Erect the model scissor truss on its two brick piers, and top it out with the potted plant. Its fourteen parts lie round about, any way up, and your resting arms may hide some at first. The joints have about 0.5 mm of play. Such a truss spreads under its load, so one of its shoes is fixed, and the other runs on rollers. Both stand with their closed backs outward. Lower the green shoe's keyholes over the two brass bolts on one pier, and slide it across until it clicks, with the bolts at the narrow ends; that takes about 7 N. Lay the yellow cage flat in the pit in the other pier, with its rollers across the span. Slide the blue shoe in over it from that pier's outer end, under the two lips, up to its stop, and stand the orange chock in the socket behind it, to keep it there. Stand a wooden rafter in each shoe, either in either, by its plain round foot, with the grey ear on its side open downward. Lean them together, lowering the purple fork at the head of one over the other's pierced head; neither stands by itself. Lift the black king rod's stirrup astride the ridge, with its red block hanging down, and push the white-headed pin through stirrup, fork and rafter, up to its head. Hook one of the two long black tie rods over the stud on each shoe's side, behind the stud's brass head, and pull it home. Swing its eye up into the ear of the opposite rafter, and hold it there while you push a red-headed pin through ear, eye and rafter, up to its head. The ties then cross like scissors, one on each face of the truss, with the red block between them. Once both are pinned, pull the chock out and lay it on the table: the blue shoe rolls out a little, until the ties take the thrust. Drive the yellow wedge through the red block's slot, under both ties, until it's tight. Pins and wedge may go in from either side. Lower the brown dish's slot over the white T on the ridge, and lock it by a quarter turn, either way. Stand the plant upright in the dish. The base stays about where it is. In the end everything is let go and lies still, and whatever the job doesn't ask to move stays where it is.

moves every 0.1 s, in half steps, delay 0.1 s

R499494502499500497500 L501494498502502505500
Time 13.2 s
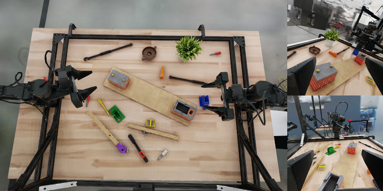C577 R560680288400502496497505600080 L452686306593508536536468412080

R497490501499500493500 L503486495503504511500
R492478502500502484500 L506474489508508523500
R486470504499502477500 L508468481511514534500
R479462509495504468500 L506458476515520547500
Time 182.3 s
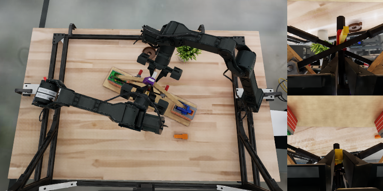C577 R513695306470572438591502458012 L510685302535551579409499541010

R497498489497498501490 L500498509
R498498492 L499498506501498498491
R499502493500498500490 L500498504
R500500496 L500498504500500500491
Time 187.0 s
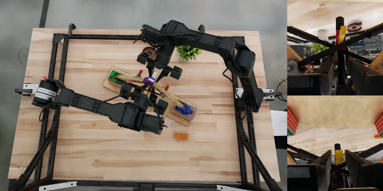C577 R512695307470573438591502458022 L509685301535551579409499541023

R511476517 L489482471
R513470523 L484478466
R513472523 L483480468
R518478510504496502500 L485478485499500502500
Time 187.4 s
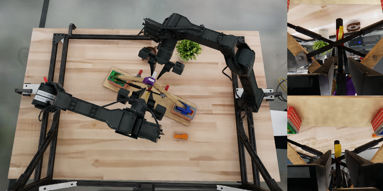C577 R515690311470572438591502458022 L507681295535550579409499541023

R520482497508492507500 L484474500497500505500
R540476485517482514500 L467452519493498508500
R558466481528474520500 L451434528491496509500
R580464475539464524500 L433420543484494505500
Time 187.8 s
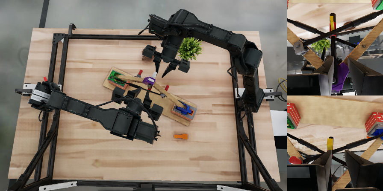C577 R522685310470576443594513469022 L500672297532555577409496540023

R591468475546458528500 L425416555479494505500
R597478473551454528500 L421422573472492501513
R595486472554452527500 L423432583468492496513
R587492470556450526500 L456468601465498492508
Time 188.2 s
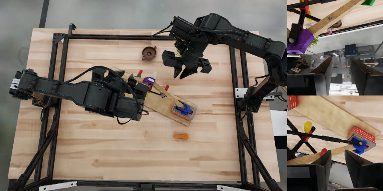C577 R541679305469587461593536507022 L485656311528568567406504535035

R581496469555446528500 L485496615465504492500
R575498468557444529500 L520538613474512502500
R570500468556442531500 L539560603482518508500
R566502467558440532500 L548588588489524517500
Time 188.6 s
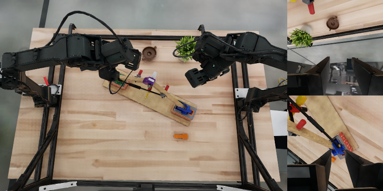C577 R556677298462591482572541556022 L487661332531580551409511539035

R561502467557440533500 L547602576490526522500
R557506470555442532500 L541614563490526526500
R553508474552444530500 L537618554488526526500
R545514484547454526500 L529624539487524525500
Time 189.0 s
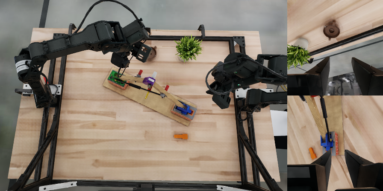C577 R568678293446584496532525591022 L495684345525589538416501554035

R540518490543460521500 L526628528485524524500
R531520497533470515500 L518620512485522519500
R523520499526478512500 L517610502485520515500
R513516500517488507500 L513586498487516507500
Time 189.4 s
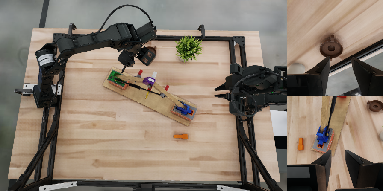C577 R574681291436577502508505600022 L499707349518595525425497567035

R509510500511492504500 L511568492489512503500
R504502502505496503500 L508542493493506501500
L507526495
L503512499
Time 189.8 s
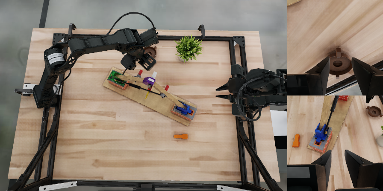C577 R575683292434575504505499600022 L500717347518597519429500571035

L500506500
hold
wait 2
L502512505
L505524507
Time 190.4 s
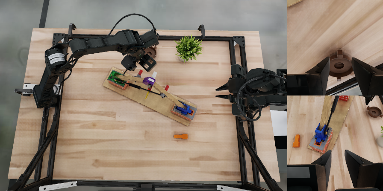C577 R575683292434575504505499600022 L501718347518597519429500571035

L506528506
L504526505
L503518504
L503516504497500501500
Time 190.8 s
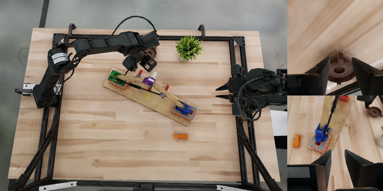C577 R575683292434575504505499600022 L501723348518597519429500571035

L502516505
L504518505
L504512502
L502508501500500500486
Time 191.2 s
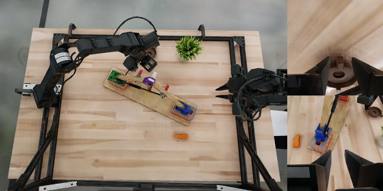C577 R575683292434575504505499600022 L502726349517597518429500570035

L501506503502500501486
L502506501500500500470
L502504501500500500477
L502498501500500500489
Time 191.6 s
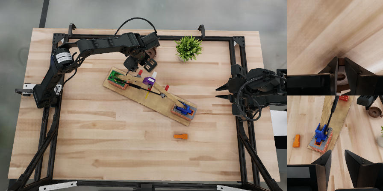C577 R575683292434575504505499600022 L502727349518597518429500570010

L500498500500500500491
L500494500500500500491
L498494499500500500491
L500482500
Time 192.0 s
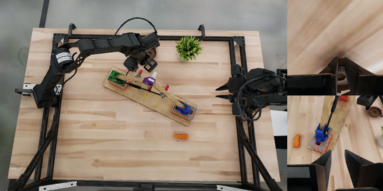C577 R575683292434575504505499600022 L502727349517597518429500570010

L500474500
L502468501
L502472501
L499486502
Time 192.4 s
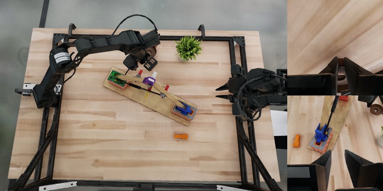C577 R575683292434575504505499600022 L502722349518597518429500570010

L499494502
hold
hold
L503486499
L503474499501500498491
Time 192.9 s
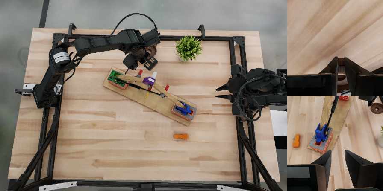C577 R575683292434575504505499600022 L502720349518597518429500570010

L503440495499500493491
L501414489499500490491
L500384479499500486491
L497372471498500483491
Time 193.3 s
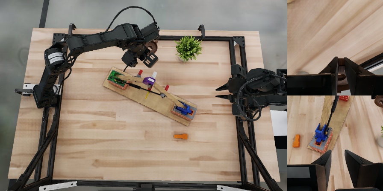C577 R575683292434575504505499600022 L502705347523596518429504571010

L493370462497498480491
L491372454498500478491
L489376444497500476491
L487380436496502475491
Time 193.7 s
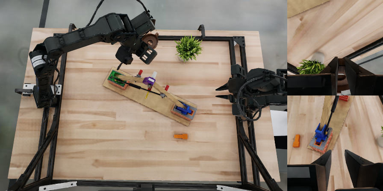C577 R575683292434575504505499600022 L501680339537591516431516570010

L487388427492502473491
L488392418491502470491
L490400406488504468491
L491410399486506467491
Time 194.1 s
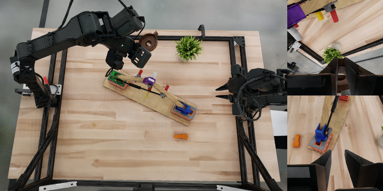C577 R575683292434575504505499600022 L499658323555583511436533570010

L500428386479508468491
L507440379476508469491
R492492493496500500500 L520470372471510473491
R483486489492498498500 L528492369468510476491
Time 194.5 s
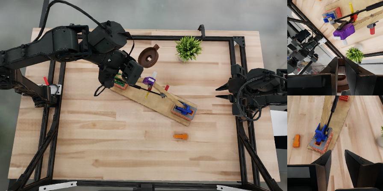C577 R575682292433575503504500600022 L501646299572569496450556566010

R459468475479498497500 L536526372465510485491
R440458465469496494500 L538542380466510491491
R420450454459498491540 L533558386469510499491
R409450450454498489540 L529566388470508502491
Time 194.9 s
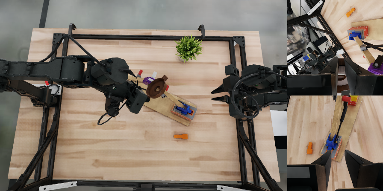C577 R564674285436575487503519598034 L509654274576560476459573554010

R401452448451496485540 L517564398471508503491
R397454451450494484526 L507558408474508502491
R396454452451488485514 L495538426478508499491
R394454451452484488505 L485524435479508500491
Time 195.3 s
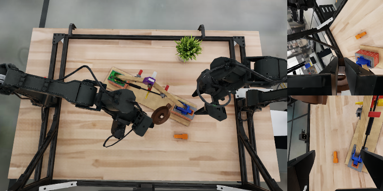C577 R543666275446573459505551586079 L510665256574555462460582542010

R399464452457484490500 L486510458485506499491
R404472454463484493500 L488502475489504499491
R423486462472488494500 L494498490
R439494466481492494500 L497498496
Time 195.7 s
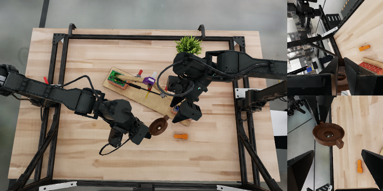C577 R524661266455562436500572570080 L508667250573551456462585536010

R461500476489496496500
R475502484493498496500
R489502494
R496500498
